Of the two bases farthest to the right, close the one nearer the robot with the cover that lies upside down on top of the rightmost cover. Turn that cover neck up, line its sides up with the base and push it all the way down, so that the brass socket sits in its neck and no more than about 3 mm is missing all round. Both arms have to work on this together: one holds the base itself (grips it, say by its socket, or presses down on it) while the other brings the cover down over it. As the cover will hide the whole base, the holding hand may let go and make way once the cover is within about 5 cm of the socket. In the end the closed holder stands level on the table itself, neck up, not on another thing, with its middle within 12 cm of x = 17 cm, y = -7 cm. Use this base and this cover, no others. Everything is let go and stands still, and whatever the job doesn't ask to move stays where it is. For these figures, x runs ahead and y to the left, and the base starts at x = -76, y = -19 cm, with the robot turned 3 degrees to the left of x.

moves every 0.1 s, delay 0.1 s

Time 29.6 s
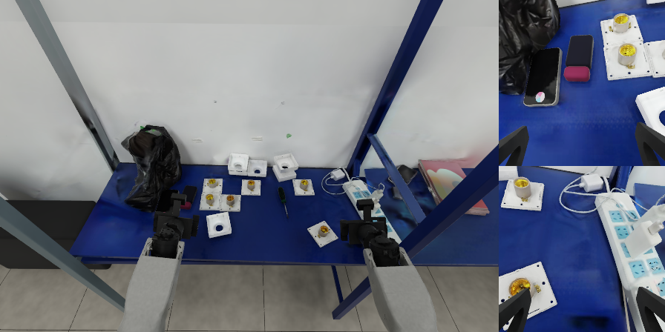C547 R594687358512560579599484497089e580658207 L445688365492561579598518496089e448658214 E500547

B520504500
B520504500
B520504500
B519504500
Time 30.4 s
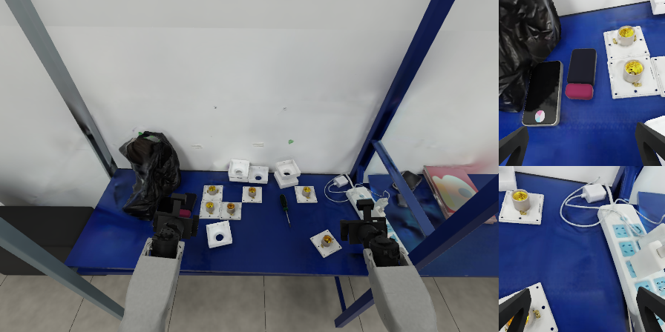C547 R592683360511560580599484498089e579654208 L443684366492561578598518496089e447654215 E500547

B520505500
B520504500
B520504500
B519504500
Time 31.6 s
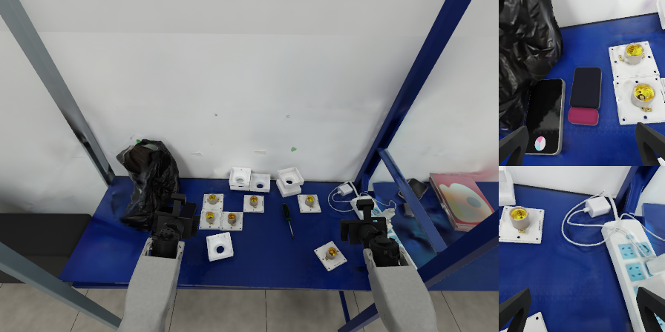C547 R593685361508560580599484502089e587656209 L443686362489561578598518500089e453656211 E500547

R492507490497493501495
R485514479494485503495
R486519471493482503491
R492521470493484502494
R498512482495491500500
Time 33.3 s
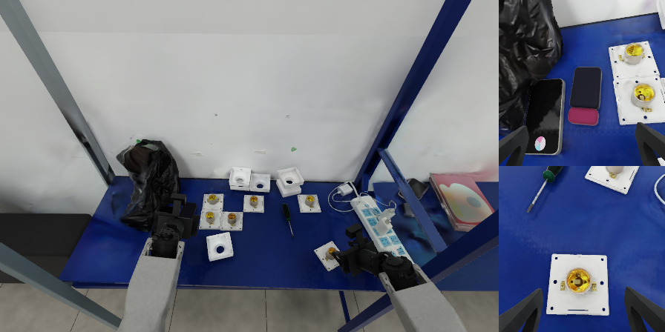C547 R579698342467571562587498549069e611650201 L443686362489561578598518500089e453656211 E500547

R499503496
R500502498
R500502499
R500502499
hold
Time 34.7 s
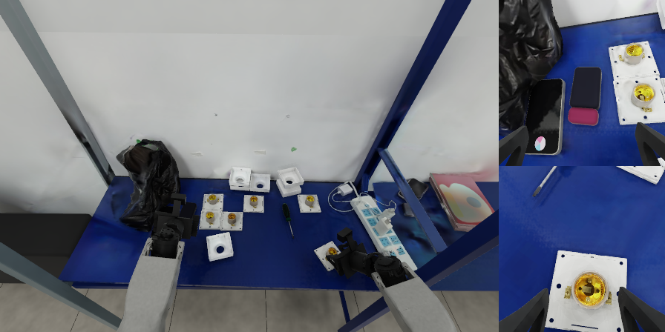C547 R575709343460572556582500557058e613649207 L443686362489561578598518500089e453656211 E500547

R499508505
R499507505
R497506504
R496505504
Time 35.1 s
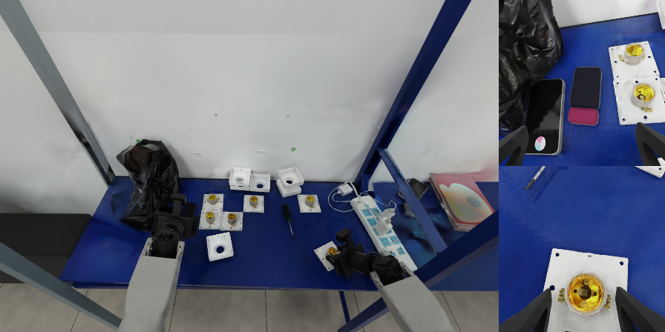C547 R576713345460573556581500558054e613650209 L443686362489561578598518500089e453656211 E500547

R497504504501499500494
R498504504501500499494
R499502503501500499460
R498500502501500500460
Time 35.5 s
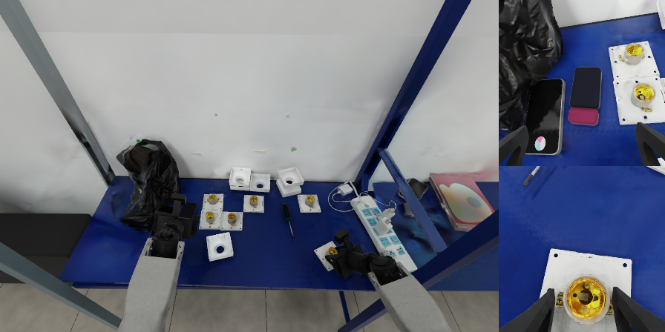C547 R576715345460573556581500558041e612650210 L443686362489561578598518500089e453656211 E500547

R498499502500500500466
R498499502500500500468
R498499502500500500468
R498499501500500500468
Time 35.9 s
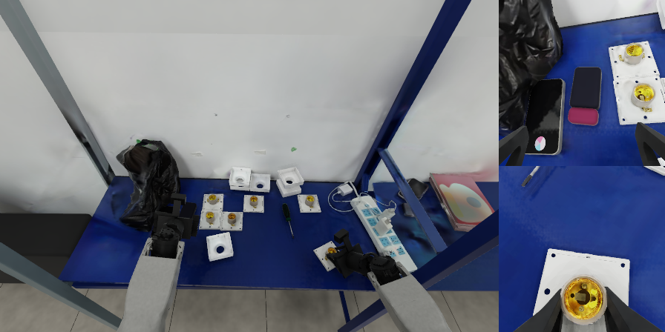C547 R575715346460572556581499558033e612650211 L443686362489561578598518500089e453656211 E500547

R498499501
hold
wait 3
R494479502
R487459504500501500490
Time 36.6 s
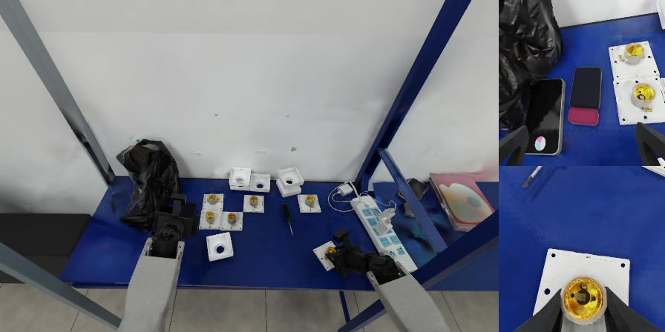C547 R575714346460573556581500558033e611650211 L443686362489561578598518500089e453656211 E500547

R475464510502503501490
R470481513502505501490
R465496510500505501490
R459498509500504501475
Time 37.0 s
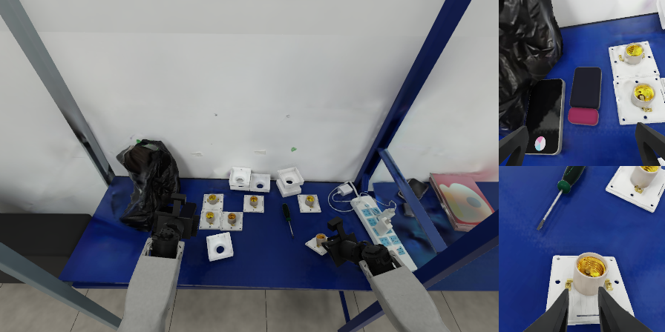C547 R566703350464572559584499554015e606652212 L443686362489561578598518500089e453656211 E500547

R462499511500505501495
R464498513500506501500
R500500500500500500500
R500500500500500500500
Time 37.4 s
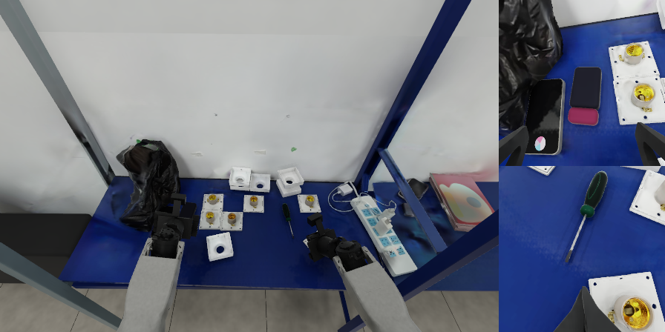C547 R551703353466572561587500549000e595655215 L443686362489561578598518500089e453656211 E500547

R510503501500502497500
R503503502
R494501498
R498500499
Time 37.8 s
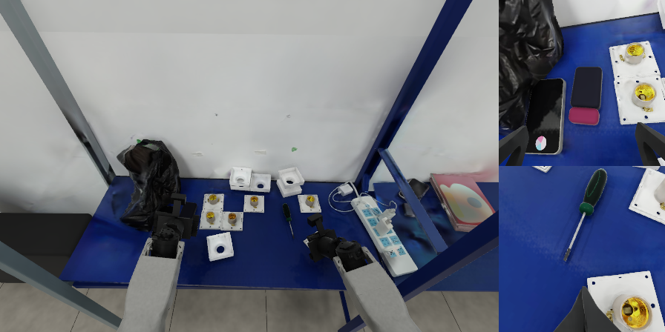C547 R554704353468573561587498549000e595655215 L443686362489561578598518500089e453656211 E500547

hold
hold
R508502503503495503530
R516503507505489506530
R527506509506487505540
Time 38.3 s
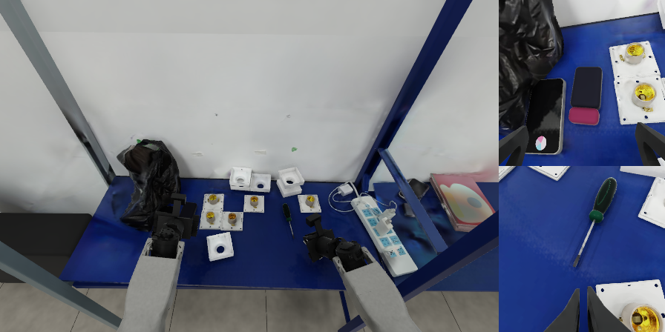C547 R552703353460569560584502554016e596654215 L443686362489561578598518500089e453656211 E500547

R535506512507489503531
R524510510506491503528
R515515508504493502515
R506513504502495501506
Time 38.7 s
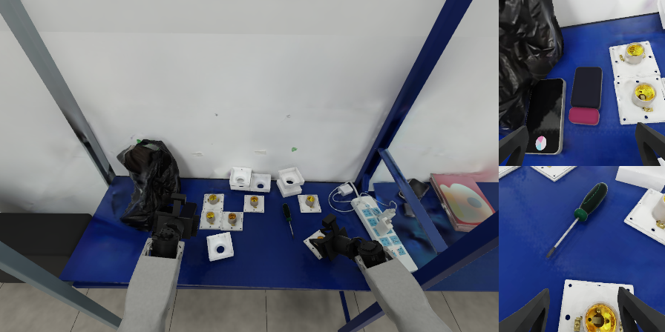C547 R562707357447561559575501566060e607651220 L443686362489561578598518500089e453656211 E500547

R502511502
R500510502
R499509502
R500509501
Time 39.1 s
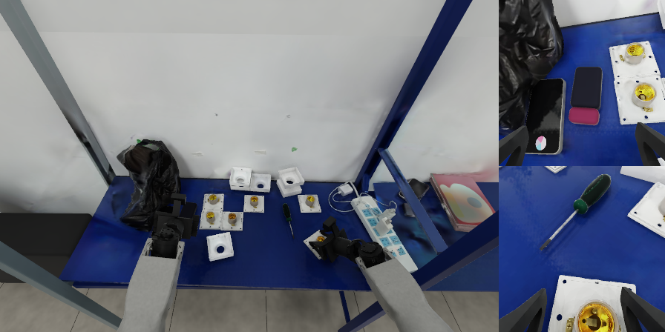C547 R563711358445560558573501568062e607651222 L443686362489561578598518500089e453656211 E500547

R498508501
R498507501
R498506502500500500485
R498506502500500500485
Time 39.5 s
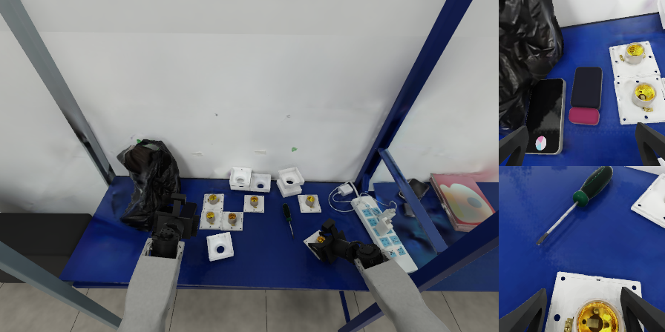C547 R563714358445560558573501568059e606651223 L443686362489561578598518500089e453656211 E500547

R498503501501500500460
R499501501501500500460
R499501500500500500466
R500501500500500500468
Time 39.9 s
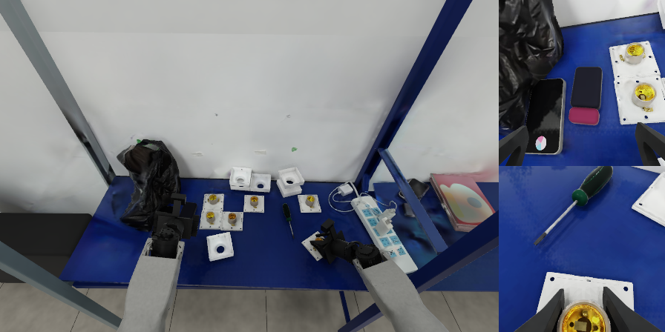C547 R562715359445560558573501568033e605651224 L443686362489561578598518500089e453656211 E500547

R500501500500500500468
R500501500500500500468
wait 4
R492498487500504500490
R483497476500508499490
R476498468499507501490
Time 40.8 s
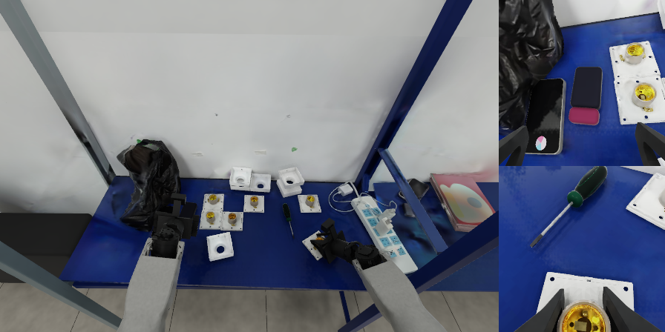C547 R562714358449560562576499564033e604652221 L443686362489561578598518500089e453656211 E500547

R468501469499507502490
R468497478500510501490
R470495483500508501490
R465496491500507501490
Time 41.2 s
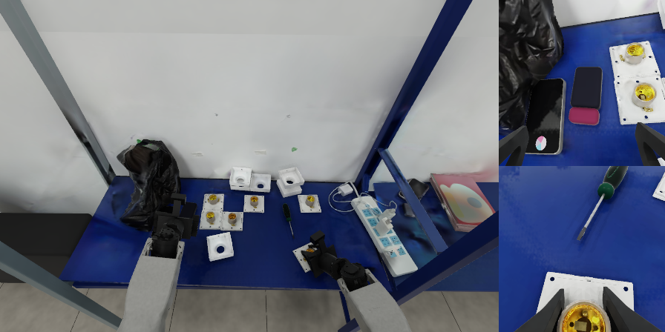C547 R552715347456560567584500555033e596655209 L443686362489561578598518500089e453656211 E500547

R464498498500508500490
R465496502500508501490
R462496505500507502490
R463496510500507501490
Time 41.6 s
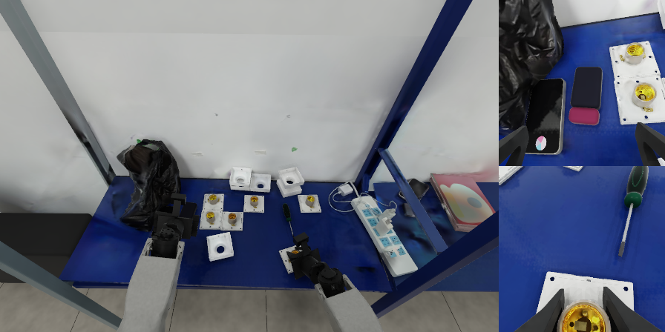C547 R539715347464560571589500545033e583656206 L443686362489561578598518500089e453656211 E500547

R468497511500506501490
R469496517500505501490
R471496524501506501490
R474496525501505501490
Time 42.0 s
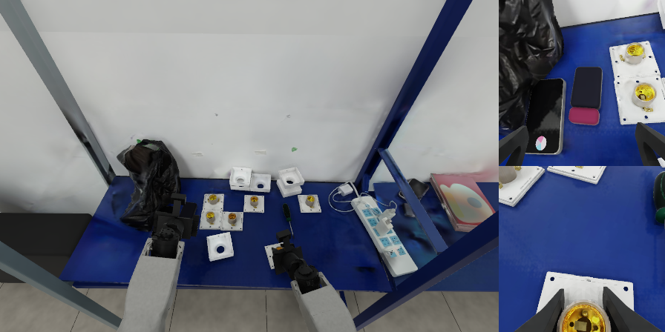C547 R527715351470560574593501537033e571657209 L443686362489561578598518500089e453656211 E500547

R477495523501504501490
R482496519501503500490e492498521
R486496517501502500490e499498520
R490496515501501500490
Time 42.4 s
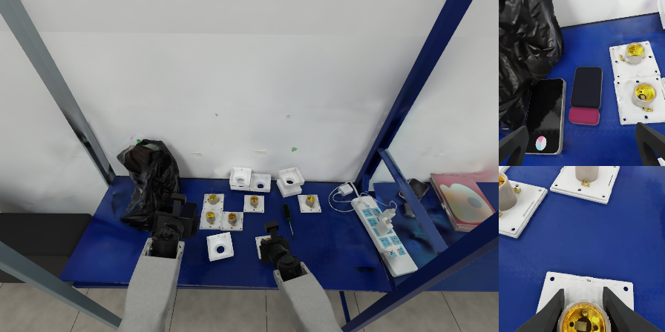C547 R517715358474560576595501532033e562656216 L443686362489561578598518500089e453656211 E500547

R498497514501503500490
R496497511
R493496507e505499510
R494499506e509500510
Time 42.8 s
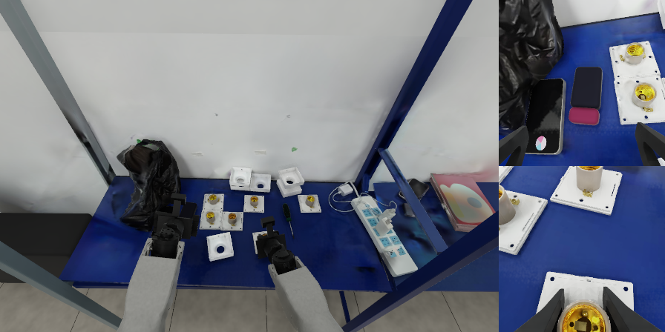C547 R515715362476560576596501529033e561656221 L443686362489561578598518500089e453656211 E500547

R499501507
R506504508
R503504506
R502504502
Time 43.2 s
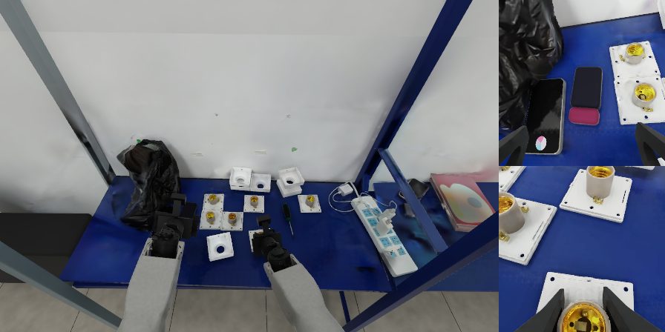C547 R512715364475559577595501530032e562655224 L443686362489561578598518500089e453656211 E500547

R502502501e507500504
R502502499e507500502
R503502499
R505502500
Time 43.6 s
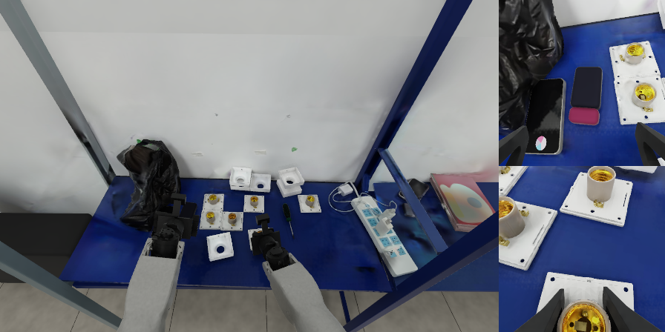C547 R511715365475558577596501530032e563655225 L443686362489561578598518500089e453656211 E500547

R505502500
R504502499
R503502499
R502502499
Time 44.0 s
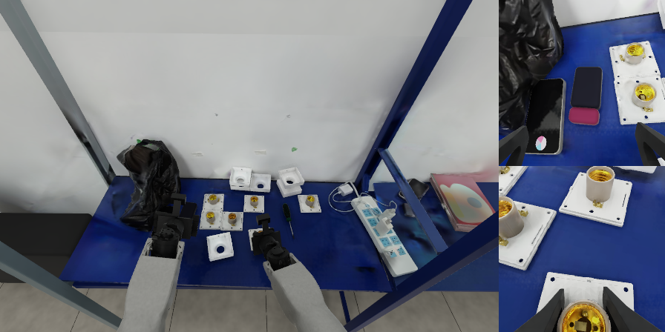C547 R512715365475558577595501530032e563655225 L443686362489561578598518500089e453656211 E500547

R501502499
R501502499
R501501499
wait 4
R500500499499500500520
R500500500499500500520
R501477502500500500526
R500450507502500500512
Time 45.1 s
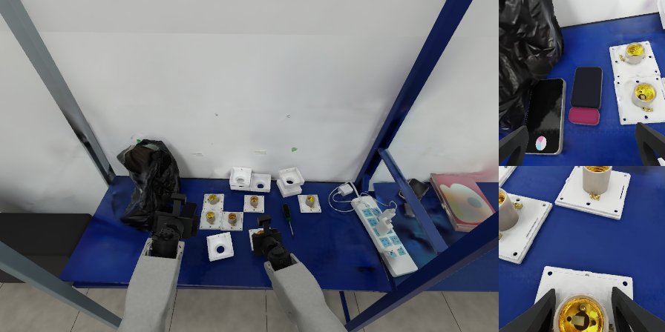C547 R513716364476561576596501529050e564655225 L443686362489561578598518500089e453656211 E500547

R506451517501500500506e513499509
R513463527e515498521
R522472533501500499500
R525476533500501499494
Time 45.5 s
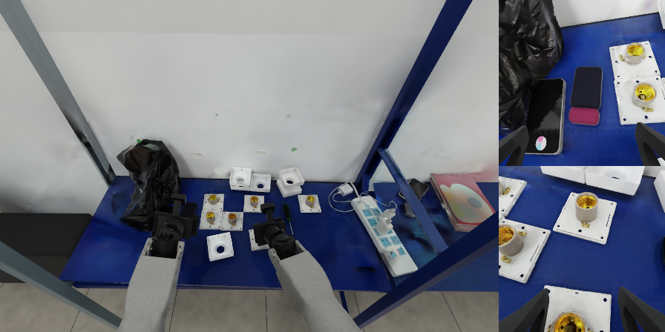C547 R517704369477562575596501529059e568655228 L443686362489561578598518500089e453656211 E500547

R519479531500500500494
R517481532500499500500
R510486522
R514486523500500500493
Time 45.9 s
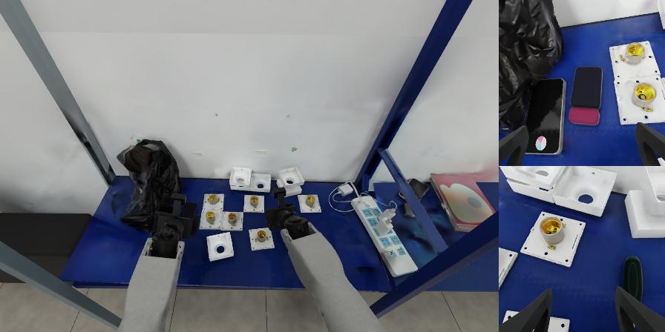C547 R526698380478564574596500528053e572653237 L443686362489561578598518500089e453656211 E500547

R515486526500500500493
R519487530499500500500
R514484525
R514484525501500500493
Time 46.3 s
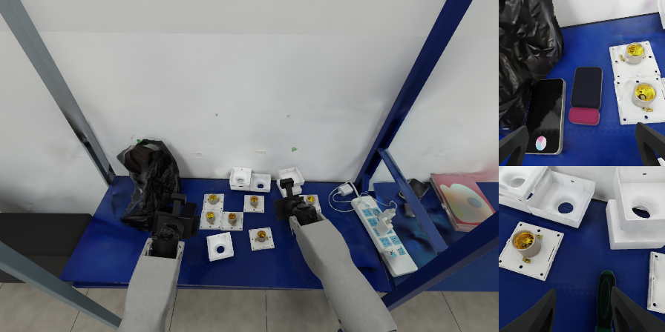C547 R534696388479566572596500528046e574651245 L443686362489561578598518500089e453656211 E500547

R515488527500499500493
R518490530499499500500
R514487524
R514485525501500499493
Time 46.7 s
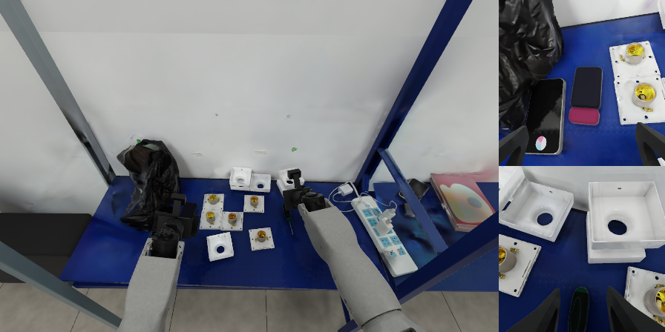C547 R541695397480568570596500528040e577648253 L443686362489561578598518500089e453656211 E500547

R514489527499500500493
R516493529
R512487525e509486523
R510486522501500500493e508488520
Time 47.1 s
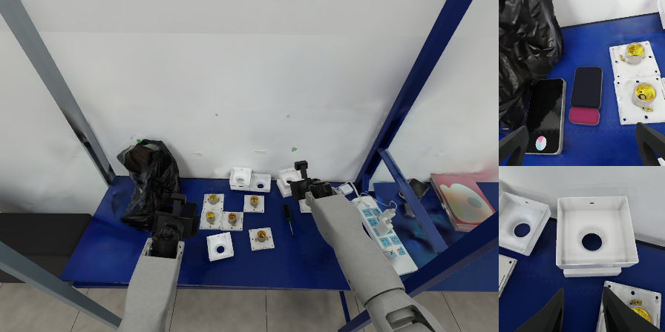C547 R548694405481570569596500527033e579643262 L443686362489561578598518500089e453656211 E500547

R510489519501499499493
R508493517
R505491515
R504491514501499500500
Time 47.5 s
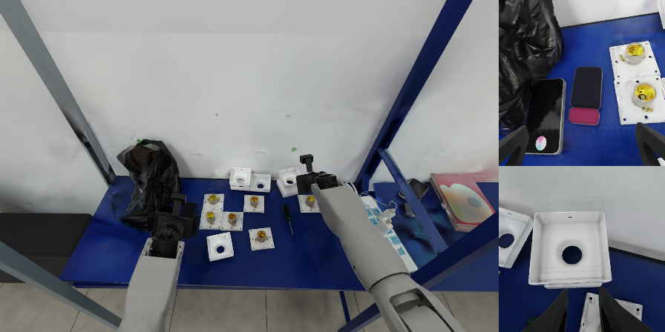C547 R553693411481571568596500527026e581640268 L443686362489561578598518500089e453656211 E500547

R501491512
R500491511
R500491510
R500492510501499500500
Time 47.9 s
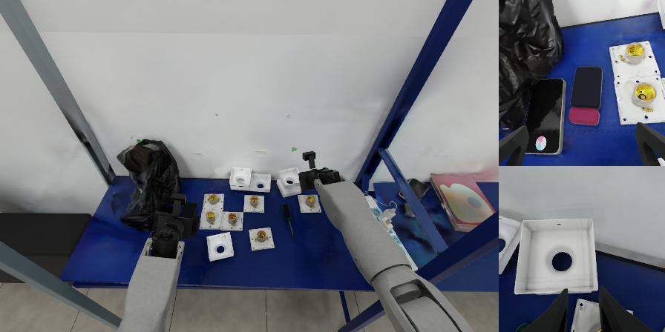C547 R555692414481571567596500527026e582637271 L443686362489561578598518500089e453656211 E500547

R500492510
R498492508
R496491506
R495493504
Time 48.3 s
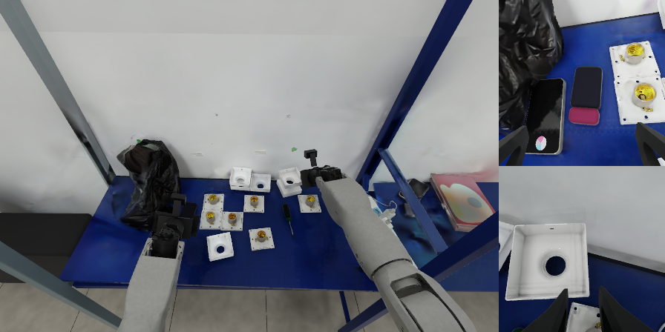C547 R557692415481572567596500527026e582636273 L443686362489561578598518500089e453656211 E500547

R495494504
R495494504
R495494504
R496494503
R497496502
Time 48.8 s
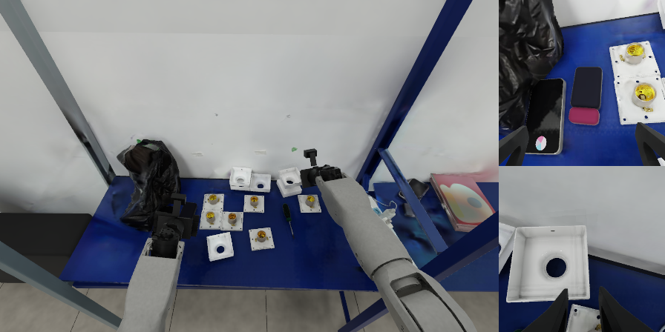C547 R556691416481571567596500527026e582636273 L443686362489561578598518500089e453656211 E500547

R498498501
R498499500
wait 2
R498505510
R496510520500498500500
R494511526
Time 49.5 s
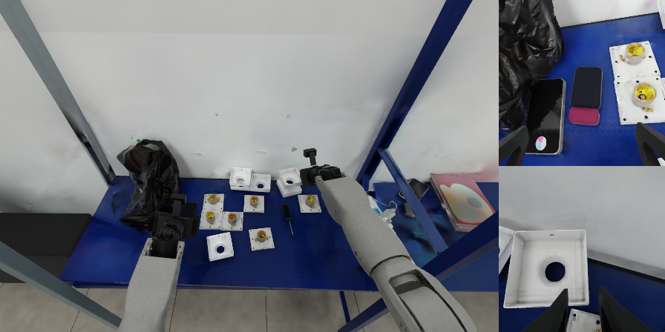C547 R556693418480571568596499528026e581633276 L443686362489561578598518500089e453656211 E500547

R493507528500498500500
R492511524
R492517518
R493513509500500500494
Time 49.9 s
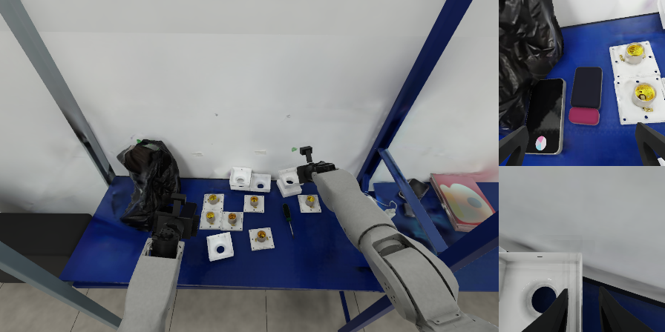C547 R555699427479571567595499530026e573621289 L443686362489561578598518500089e453656211 E500547

R494508504500499500494e478467524
R496503502500499500476e487480514
R494501500499500501480
R499499500499501500493
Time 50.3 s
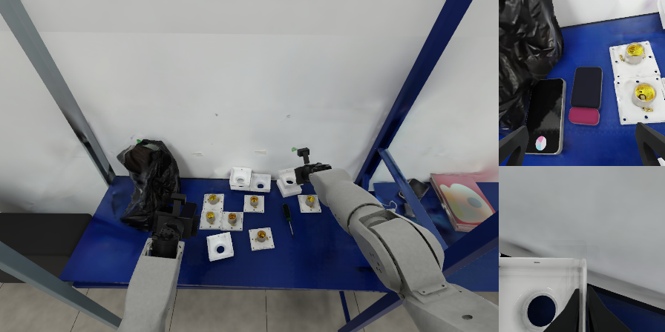C547 R553702429478571567595499532005e566611297 L443686362489561578598518500089e453656211 E500547

hold
R502502499
R503503498
R500487496 L507499500501501495500
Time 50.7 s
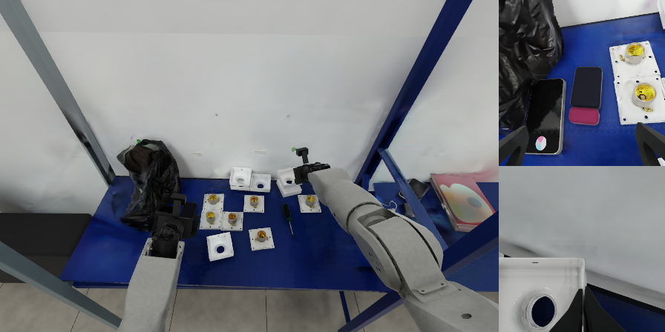C547 R553702429479571567595499531002e566612296 L443686362489561578598518500089e454656211 E500547

R499471493500500501498 L514498499501502489500
R501463489e536549459 L518498499501503487500
R502467475497504507498e532548455 L522497499502503485500
R498469467495506513498e524545454 L525498499502504482500
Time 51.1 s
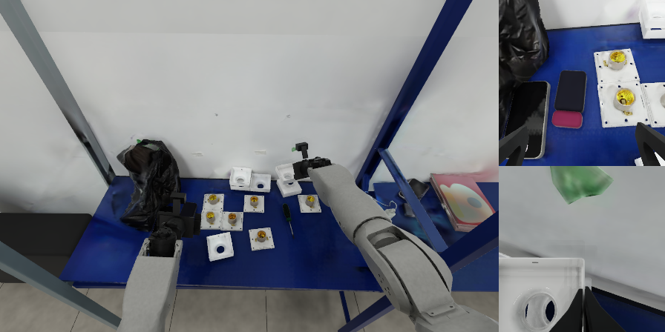C547 R551694428478571567595501531002e572622289 L448685362500561579600504497089e455656211 E500547

R491479462493507518498e512540456 L526499498502504481491
R487491461492508520498e502534460 L526499497501503481491
R486502462492507519498e495528465 L526499497501503481490
R485507466493506517498 L528500497502504481495
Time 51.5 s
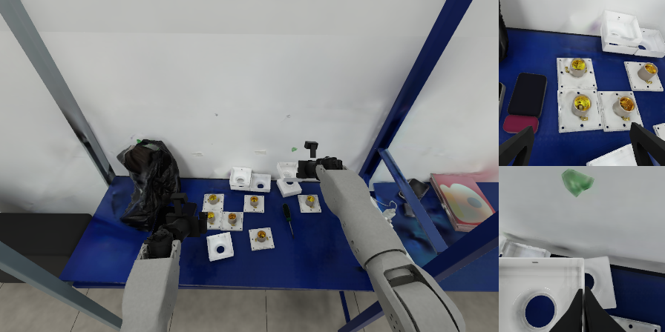C547 R550685417469570564595524520002e577634275 L458683362520556581597477491079e460657210 E500547

R482506469493506517498 L527500497502504481492
R481502471494506517498 L525500497501504481495
R481501472494506517498 L525499498501504481492e503500500
R482501472494506517498 L525499499502503482495e501500500
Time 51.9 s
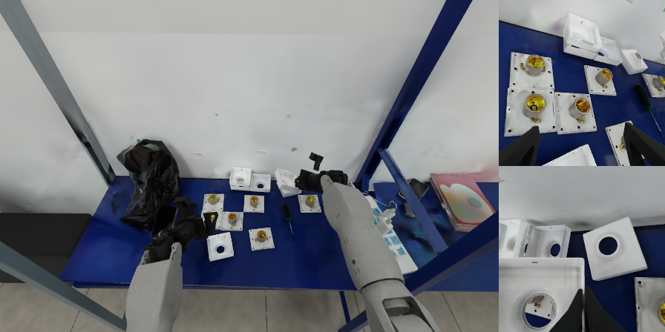C547 R546688405459568561588547507002e572642264 L469683361540545580586452484069e464657210 E500547

R482501471493506518498e490513474 L525498499502504482500
R481503470493506518498e493513473 L524499498501504482500
R486503471493506516498 L525499498501503481500
R491503472493507515498 L527498499502504481500e504500503
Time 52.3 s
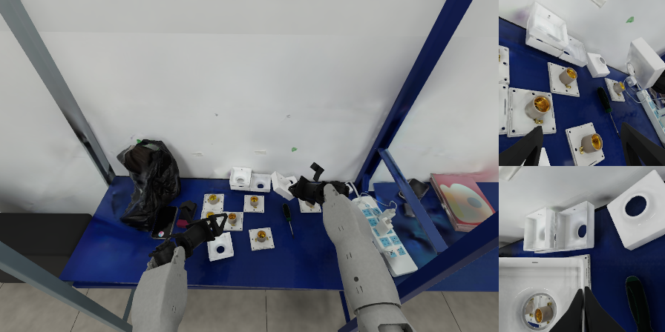C547 R540688395448562559574567494002e567647254 L479683360554531578570432478065e466657210 E500547

R483501472494507517498e485510472 L526496500502504481500e500500504
R477500471494506518498e487509472 L524497500502504482500
R485502471494506517498 L520497501502503483500
R491502472493507516498 L523497500501503482500
